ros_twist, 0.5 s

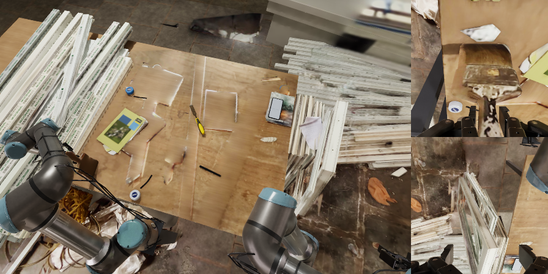R 197 -595 522, 48 1 -88, -1 100 0, 88. L 258 839 211, 9 -63 -77, 99 14 1, 35. Camera 60 33 1358, 41 11 -90, 27 -96 0

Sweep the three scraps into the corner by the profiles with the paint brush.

right_twist: {linear: {x: 0.000, y: 0.000, z: 0.000}, angular: {x: 0.00, y: 0.00, z: 0.00}}
right_gripper: {position: 0.088}
left_twist: {linear: {x: -0.009, y: 0.058, z: 0.000}, angular: {x: 0.00, y: 0.00, z: 0.00}}
left_gripper: {position: 0.000}
